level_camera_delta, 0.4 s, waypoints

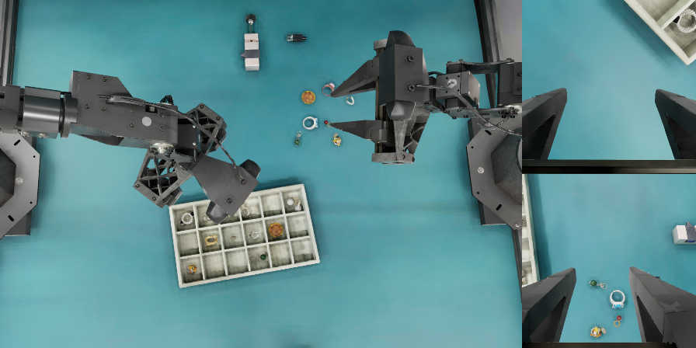R 105 593 208, -78 62 10, 4 -12 99, 36. L -114 707 153, 0 100 0, -60 0 -80, 63. Camera 794, 0 98 20, 100 0 0

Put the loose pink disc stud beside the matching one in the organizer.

R480559546499503449499 L412493553499445503501
